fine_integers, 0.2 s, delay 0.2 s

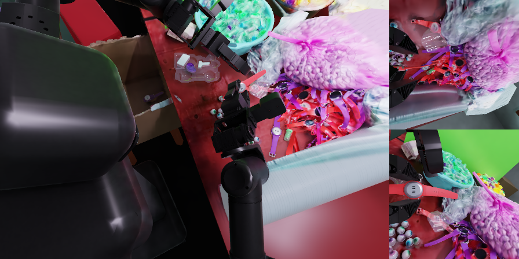R 447 106 146, 57 69 -45, 32 -69 -65, 33. L 475 145 178, 54 -64 -55, -15 -72 68, 45. Camera 153 -173 751, 16 33 -93, 90 -44 0
44670,10608,14558,-21575,-696,-8800,3334,47488,14535,17814,22548,1007,7398,4544

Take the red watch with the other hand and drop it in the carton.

44670,10608,14558,-21575,-696,-8800,0,49402,12342,15708,22590,1024,7370,3572
